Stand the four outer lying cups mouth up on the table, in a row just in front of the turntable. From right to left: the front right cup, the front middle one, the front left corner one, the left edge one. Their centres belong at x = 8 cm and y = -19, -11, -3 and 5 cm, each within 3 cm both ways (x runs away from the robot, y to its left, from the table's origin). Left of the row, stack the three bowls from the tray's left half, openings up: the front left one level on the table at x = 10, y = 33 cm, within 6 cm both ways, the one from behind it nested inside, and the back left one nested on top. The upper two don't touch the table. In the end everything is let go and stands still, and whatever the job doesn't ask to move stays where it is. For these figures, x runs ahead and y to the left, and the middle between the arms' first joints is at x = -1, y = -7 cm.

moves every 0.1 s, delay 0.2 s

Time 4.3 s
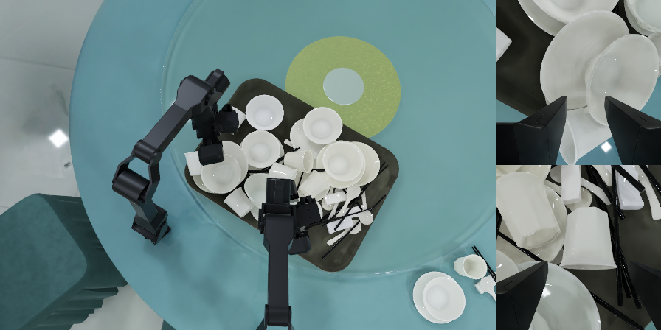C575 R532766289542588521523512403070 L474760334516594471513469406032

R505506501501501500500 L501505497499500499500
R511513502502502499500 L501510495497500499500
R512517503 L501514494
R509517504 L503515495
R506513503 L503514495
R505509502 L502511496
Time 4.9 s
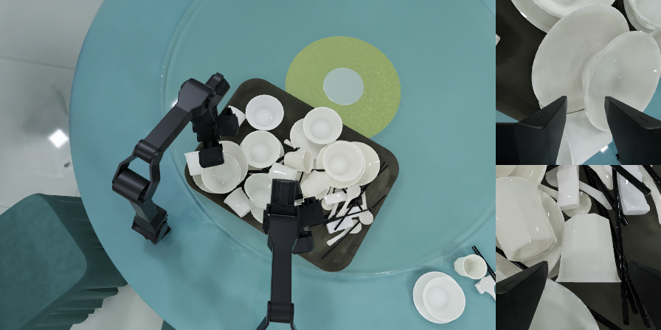C575 R535771290543587522521514403070 L474763332516594469513466407032

R503506501 L501509497
R502505501 L501507498
R501503500500500500475 L501504499500500500468
R500502499500500500475 L500501500500499500468
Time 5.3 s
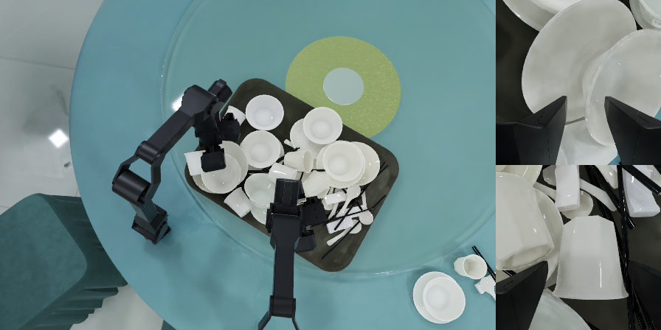C575 R537774291543587522521514403070 L475768330516594469513467407032

R500500500500500500487 L500500500500499500484
R500500500499500501490
R500500500499500501490
R501500500500500500491
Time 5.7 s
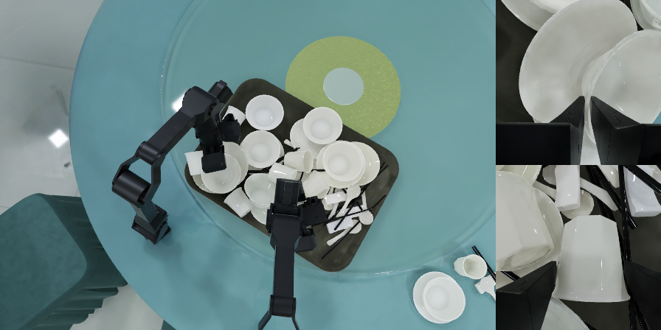C575 R537775291543587522521514403055 L475768330516594469513466407003

R503494497 L498493500
R505487494 L496486499
R504478488499498501490 L493473496502501497498
R502473484500496502490 L490464492504502494498
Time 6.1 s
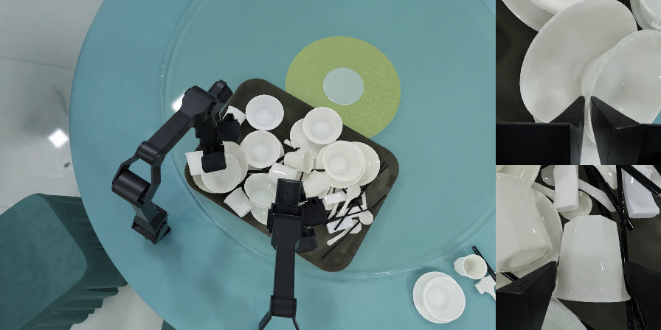C575 R538773290543588522521514403055 L475766330516594469514467407003

R492469470498491507490 L482462488510506491498
R485468459495488511490 L474464485514509489498
R474484449488486522490 L457481490516516495498
R467501444481486531490 L444496497518522501498
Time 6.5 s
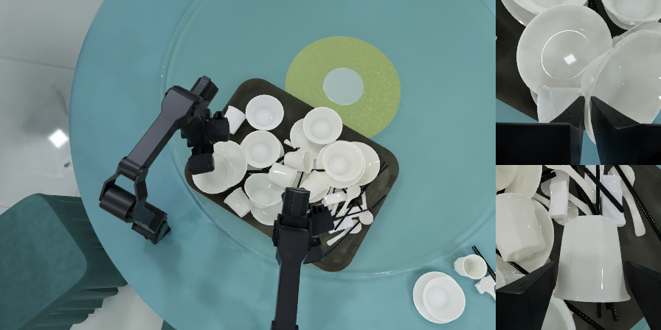C575 R537762281536590524528514405055 L469753327524594477506474404003

R461514442478487538490 L437515506510527509498
R460520441476488539490 L436526514503529514498
R459526441475489540490 L444539522491527517498
R458528442474490540490 L450546528485525520498
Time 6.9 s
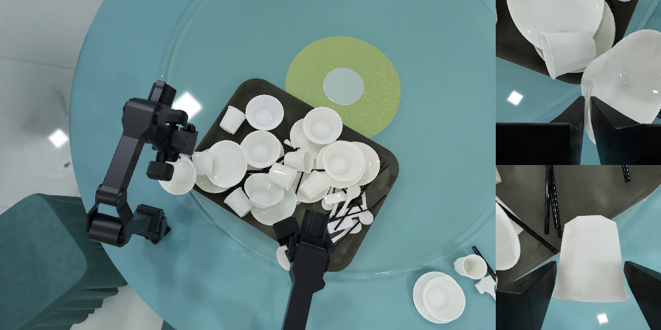C575 R522764256483599498542505409055 L444755328512598486471490405003

R463527449476491536490 L459548529482522520498
R468524454479492531490 L465545528482520519498
R482519473488495519490 L479535519488513512498
R491516488494498509490 L489525510494506506498
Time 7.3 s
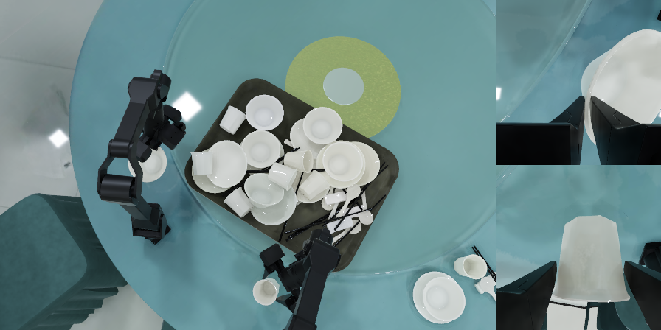C575 R508774237445577468551501414055 L429772339483593468451464421003

R498509498498500503490 L496512503498502502498
R499503499 L499504501
hold
hold
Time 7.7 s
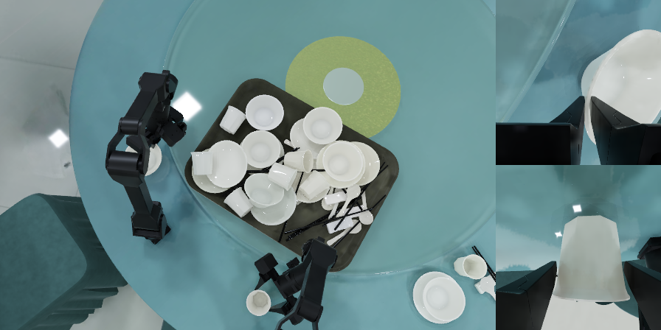C575 R505779232437566460554501416055 L425781343472589463448454428003

hold
R500501500 L500501500
R500503500 L500503500
R499504500 L500504500
R499503501 L500505500
R500501500500500500528 L499502500500500500518
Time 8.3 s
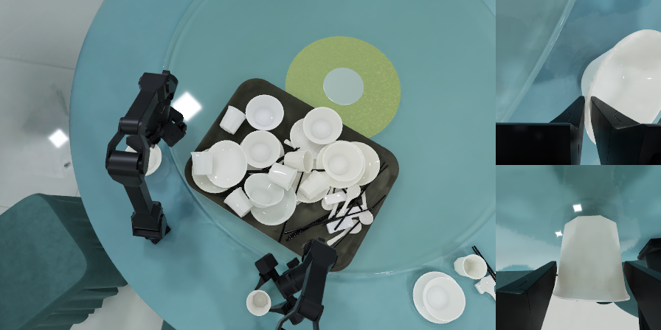C575 R505780232436566460554501416055 L425782343472589463448454428003

R500500500500500500528 L499501499499500500518
R500500500500500500519 L500500499500500500515
hold
R504493503502501499500 L502493503
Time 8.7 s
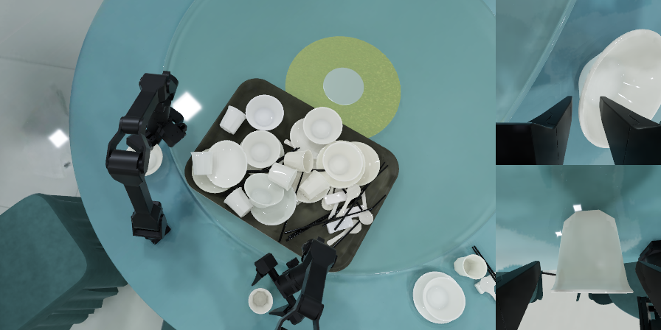C575 R505780232436566460554501416083 L425782343472588463448453429021

R508486506503501498500 L505486507
R519476509511503490500 L515480508502493499500
R527470509518505483500 L524479507504487498500
R544465504524500473500 L546481506508472496500
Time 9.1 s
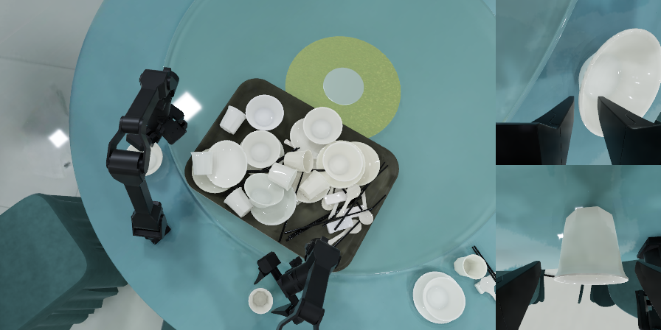C575 R507776234438569464553503415082 L426778345472589463448454428020

R557463499526494466500 L563483505510461495500
R562463494524489463500 L574485505507454495500
R560464492520487464500 L574486506504454495500
R544472494513489473500 L574487506500454495500
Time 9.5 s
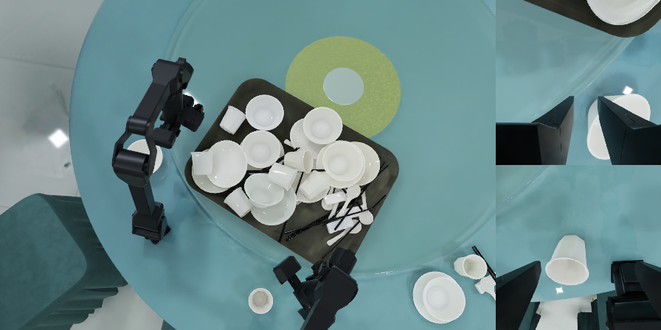C575 R528761234477597493560508420082 L450770347495594465488465407020

R530481496509492482500 L574488506498454495500
R513492498504497492500 L571490506496456496500
R505497499501499497500 L568492505495458497500
L550495503496469498500
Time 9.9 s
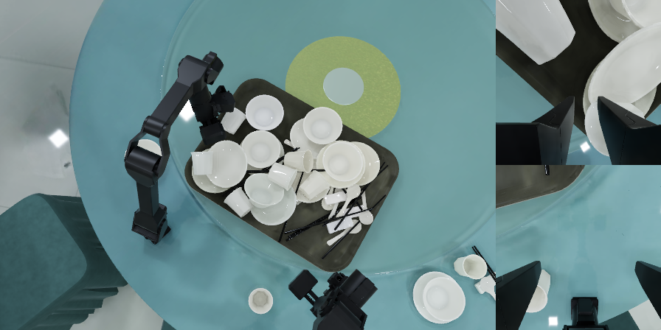C575 R541753231505600506571501429082 L479766348521592468544462418020

L533497502498479498500
L515499501499491499500
L505500499499497500500
hold
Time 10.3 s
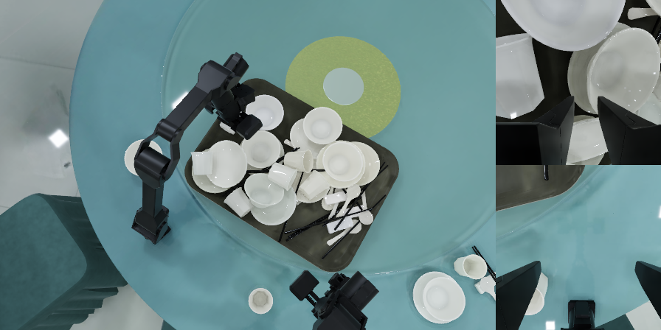C575 R541753232505600505570501429082 L494765348532591474567459439020

hold
hold
hold
L503507498
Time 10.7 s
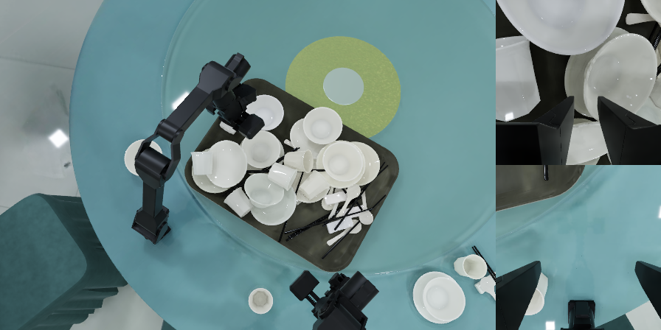C575 R541753232505600505570501429082 L494765348532591473567458438020

L506514496501500500500
L507517495
L507517495
L505514496
L503511497
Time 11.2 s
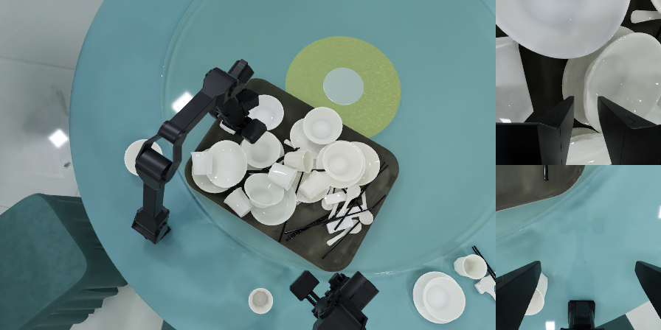C575 R541753232505600505570501429082 L496770346532591474567459438020

L502505499500500500480
L501502499500500500480
L500500500501500500494
hold
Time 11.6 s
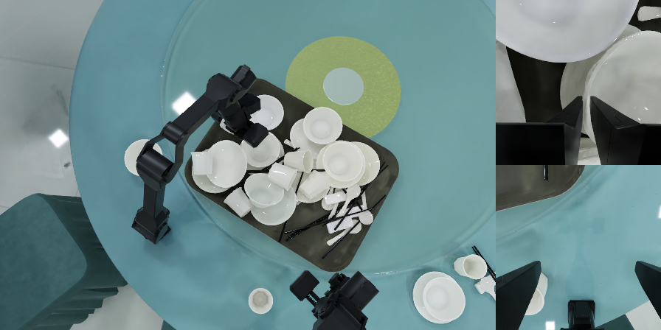C575 R541753232505600505570500429082 L497773345532591474566459438004

hold
hold
L502493503
L505487505
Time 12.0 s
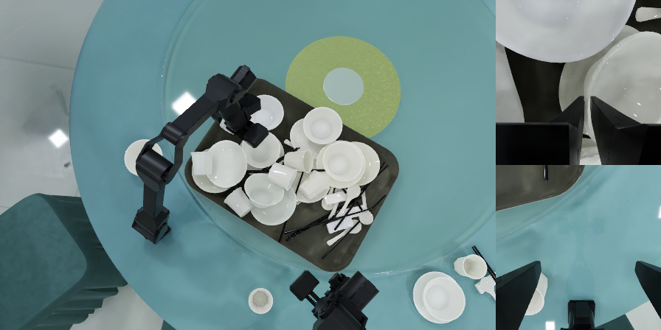C575 R541753232505600505570500429082 L497773345532591474566459438004

L504479508
L501475508502501499498
L493458507507504495498
L485445506510507493498
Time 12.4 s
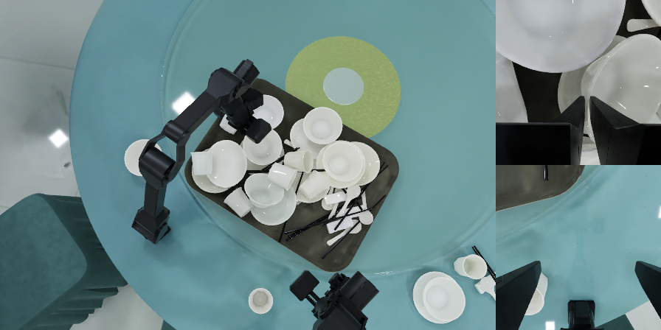C575 R541753232505600505570500429082 L498767348531592475567460437003

L472444504515512495498
L462450502518515498498
L448469503520522505498
L437483506522528510498
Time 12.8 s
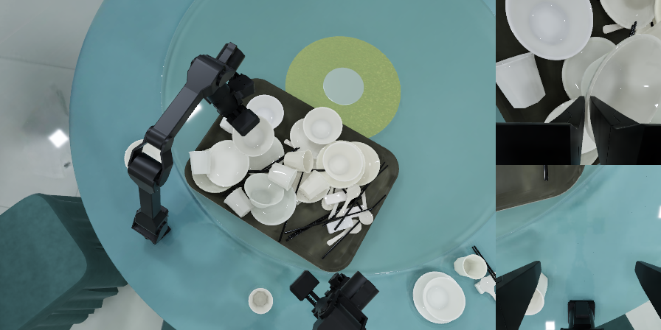C575 R541753232505600505570500429082 L490748350535592484556466424003

L430497504519533513498
L427503504517535515498
L430511498509536516498
L431518492503537518498
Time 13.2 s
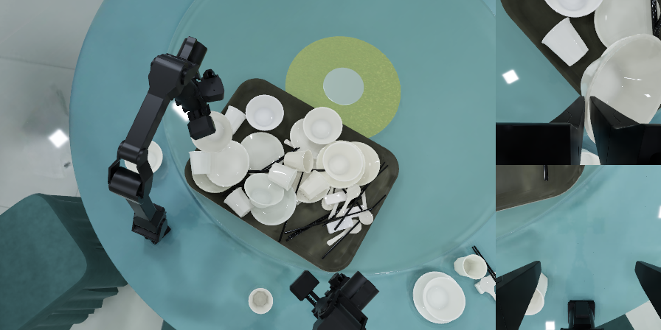C575 R541753232505600505570500429082 L465742353521598499522495403003

L437530485492537518498
L442539480484536519498
L454545479477532516498
L462546480472528514498
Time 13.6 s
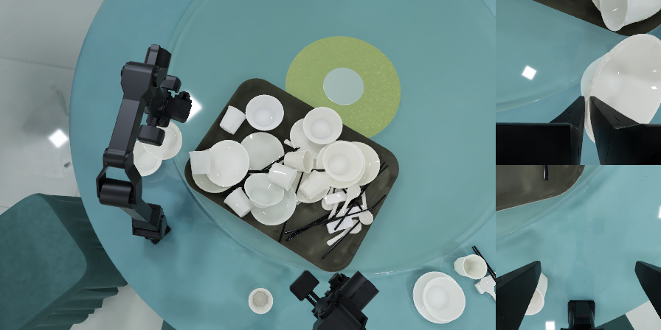C575 R541753232505600505570500429082 L438751350497600494471493405003

L477536487478517509498
L489525493485508504498
L496511498494502502498
L499504499
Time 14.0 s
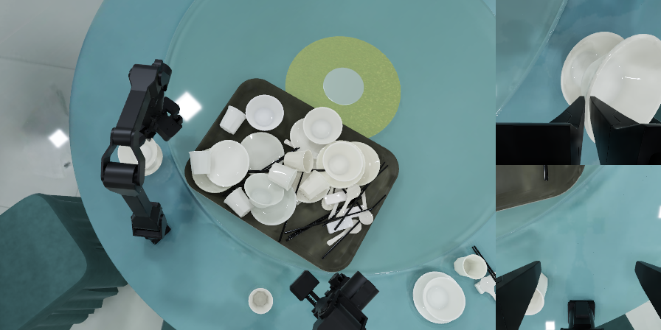C575 R541753232505600505570500429082 L425768344475591468447459426003

hold
hold
hold
hold
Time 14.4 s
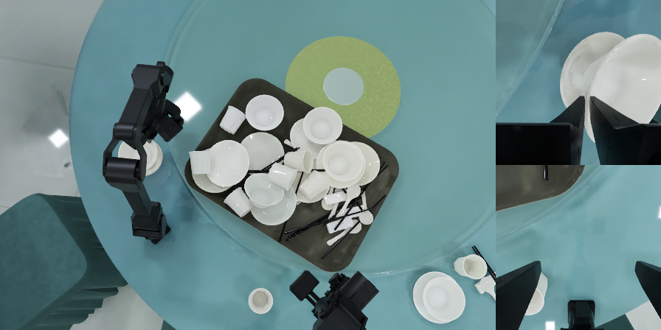C575 R541753232505600505570500429082 L425770343474590465447457427003

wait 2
L500507500499500500498
L500514501498500500498
L500517500497500500498
L500517500
L500513500498499500498
L500510500
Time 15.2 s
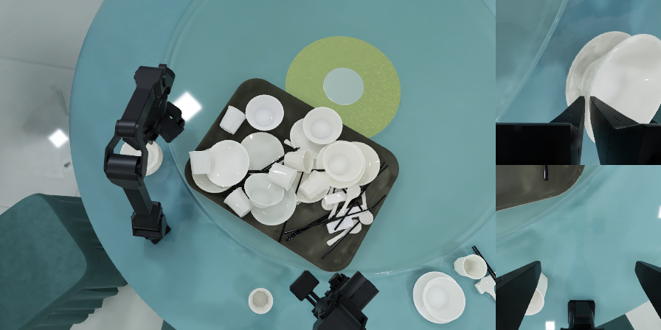C575 R541753232505600505570500429082 L425775344474589463447455428003

L500505500499500500514
L500502500500500500512
L500500500500500500510
hold
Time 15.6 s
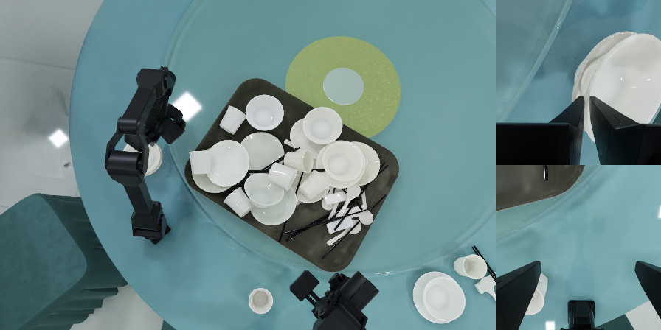C575 R541753232505600505570500429082 L425778343474588461447453429011

L502494503
L504487506501500500500
L513483512505495498500
L521484514508489497500
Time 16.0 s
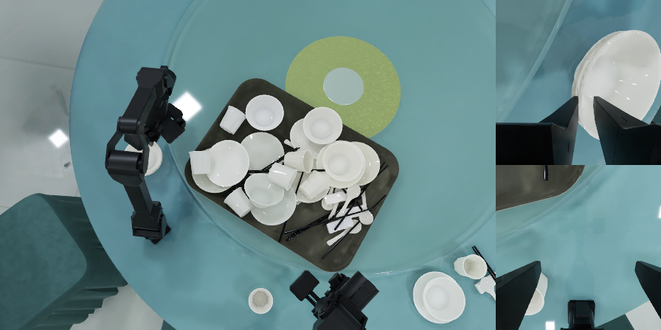C575 R541753232505600505570500429082 L425776344474588462447453429013

L539486521511476494500
L553489525512466492500
L561490528509461491507
L562490528506460491507
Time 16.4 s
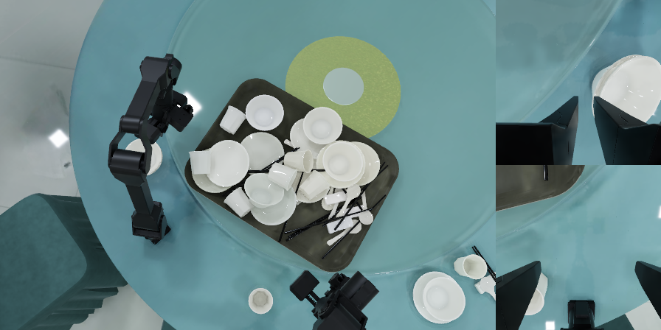C575 R541753232505600505570500429082 L437770351486594468463465414013

L562489529503460491509
L562489529500460492505
L562490530497461493507
L562491529495461493500
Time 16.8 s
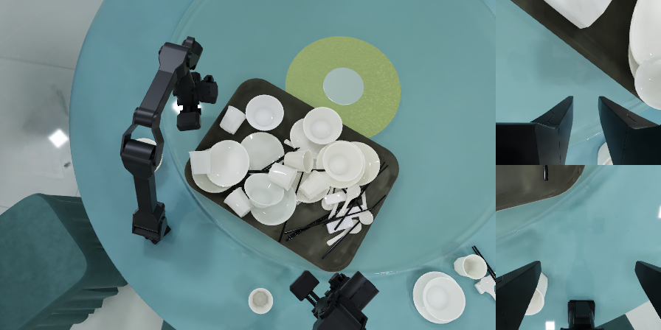C575 R541753232505600505570500429082 L465766363517596476518473405025

L559495527494463494500
L557500526493465494500
L541504519494474496500
L528505512496483498500
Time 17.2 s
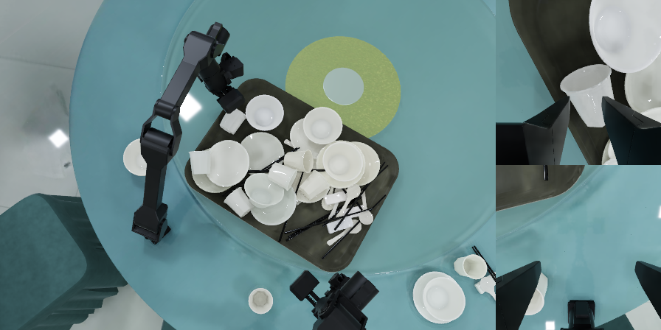C575 R541753232505600505570500429082 L489764373535592481560463429027

L512503506498492499500
L504501503499497500500
hold
hold
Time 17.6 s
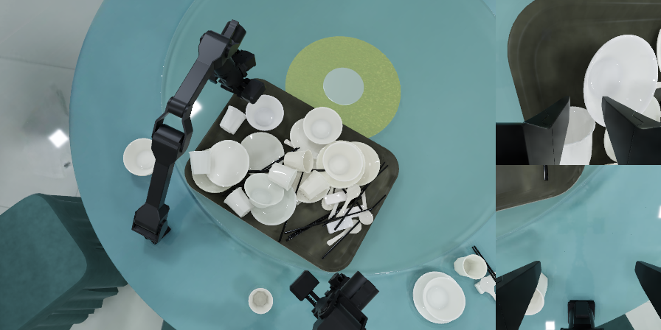C575 R541753232505600505570500429082 L496766376539591483570459441027

hold
hold
L503507499
L507514498
L509518497
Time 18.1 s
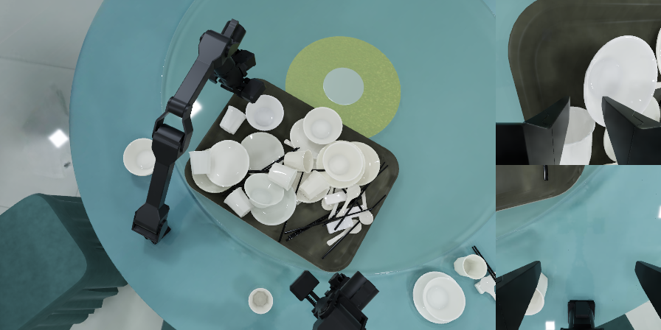C575 R541753232505600505570500429082 L496767376539591483570459441027

L508516497
L505513497
L504510498
L503504499500501500473
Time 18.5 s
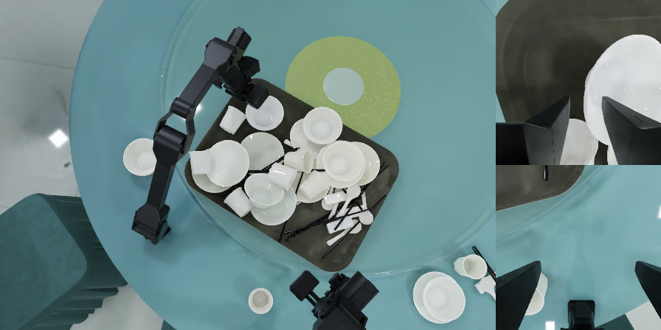C575 R541753232505600505570500429082 L499773374538591483570459441027

L501501500500501500473
L501500500501500500487
hold
hold
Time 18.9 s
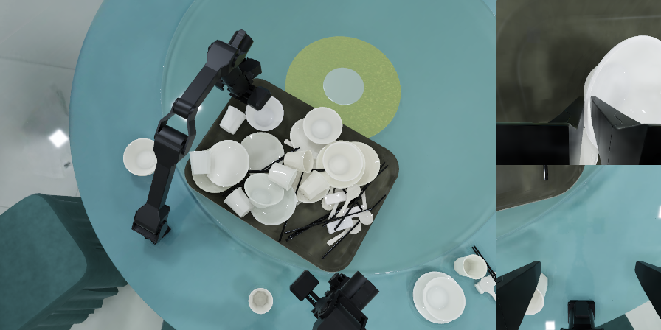C575 R541753232505600505570500429082 L500774374539591483569459440004

hold
L501494500
L503487499
L502476496502504499497
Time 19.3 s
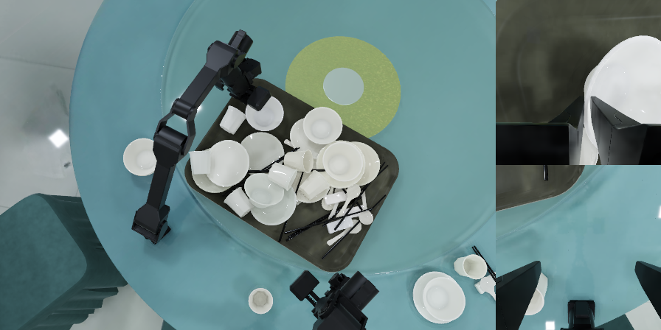C575 R541753232505600505570500429082 L500774374539591483569459440004

L500468492505508498498
L490458483511518497498
L480452477517527497498
L464458477520533501498
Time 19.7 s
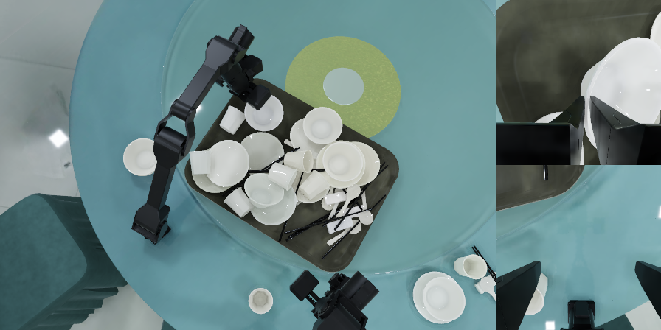C575 R541753232505600505570500429082 L500765372538591484564462434003

L451468479521536505498
L441479481520537510498
L436485482518537512498
L435493480514537514498
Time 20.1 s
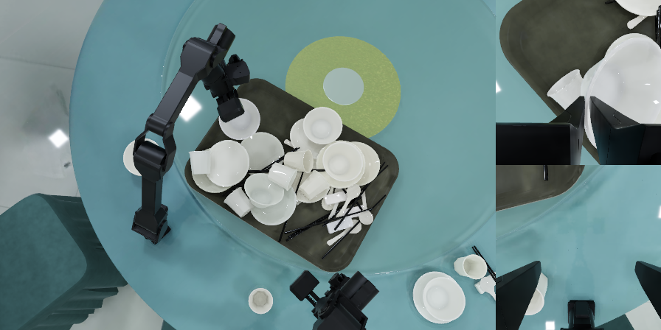C575 R541753232505600505570500429082 L484749364531595492525484405003

L435498479512537516498
L437507474506537518498
L439512471501536520498
L444523469491535520498
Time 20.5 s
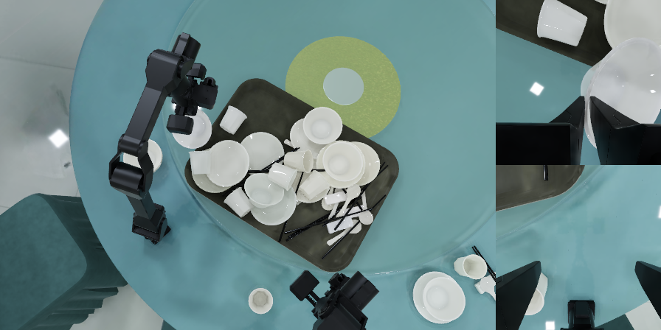C575 R541753232505600505570500429082 L458746357511599499474502403003

L448530469485535520498
L458535472479531517498
L465537475475527513498
L480529485481516508498
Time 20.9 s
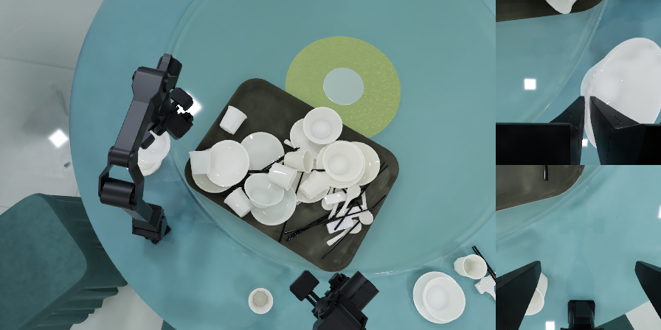C575 R541753232505600505570500429082 L436756345482598488433479429003

L491521492487506504498
L498509498495501502498
L500503499
hold
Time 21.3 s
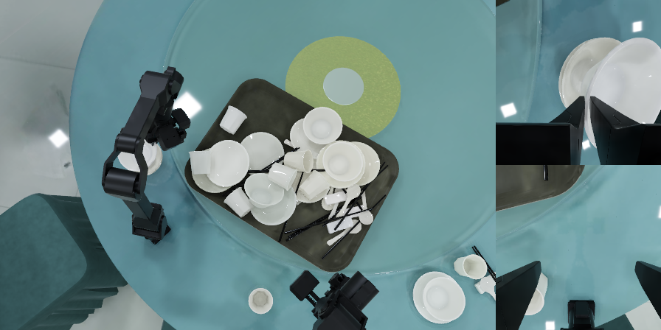C575 R541753232505600505570500429082 L428767340468590471424458451003

hold
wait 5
L500507500498500500498
L500515501497500500498
L500518500497499501498
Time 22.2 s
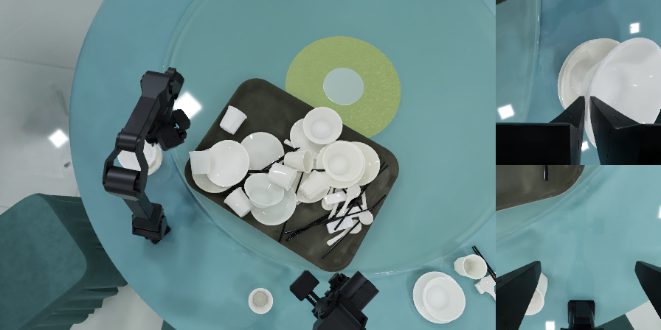C575 R541753232505600505570500429082 L428768340468590470425457451003

L500517500497499501498
L500513499
L500510499498500500498
L500505500499500500514
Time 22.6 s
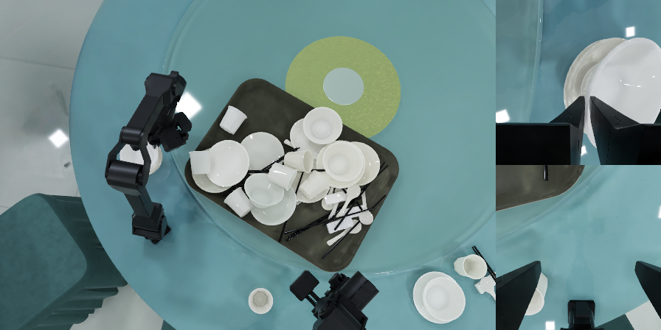C575 R541753232505600505570500429082 L428774340467588466426454452003

L500501500499500500512
L501499500500500500510
hold
L503493504
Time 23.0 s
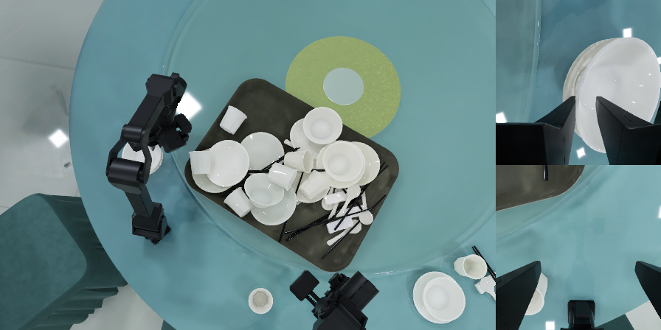C575 R541753232505600505570500429082 L428775340466587465426453452016

L506486507502500499500
L515483511507492500500
L522485512511484501500
L536489516516469502505
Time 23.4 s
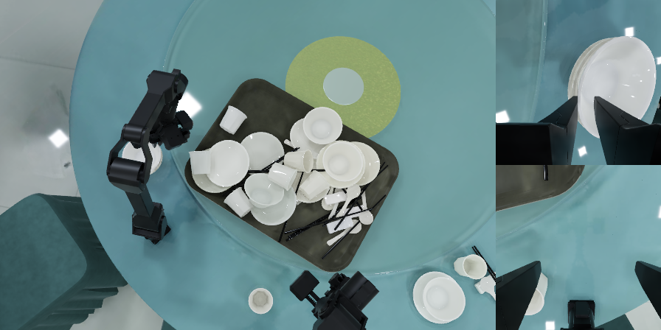C575 R541753232505600505570500429082 L430771342467589468427455449014

L546493518519458503505
L552494520520452504525
L552495520519452504522
L552496521518452504530
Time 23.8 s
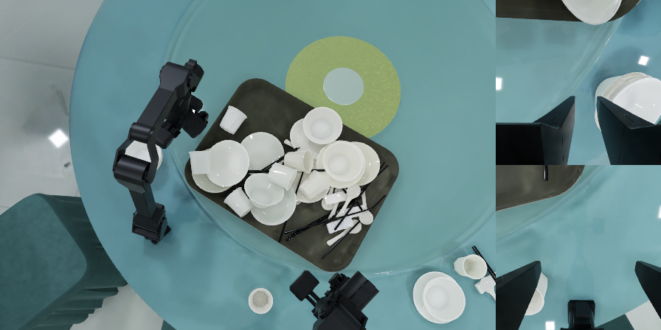C575 R541753232505600505570500429082 L445768348477594475460468414024

L552497520517452504517
L551496520517452503521
L550497520517452503510
L548498519517454503507
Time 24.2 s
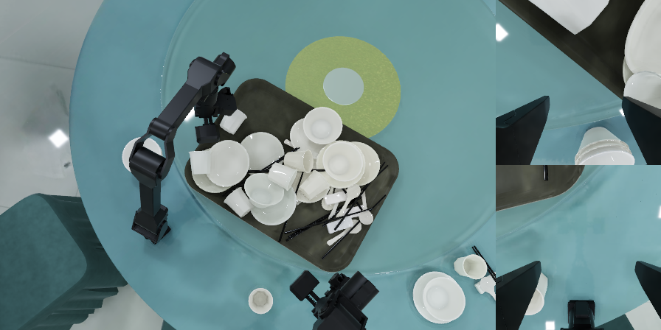C575 R541753232505600505570500429082 L466766355484598487525491404064

L545499519517454503500
L533500514514466502500
L522500509510477501500
L509500505504490501500
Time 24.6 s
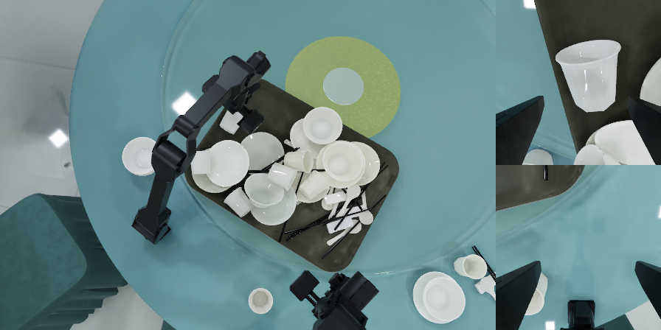C575 R541753232505600505570500429082 L487766362483599501581514443072

L503500502501496500500
hold
hold
hold
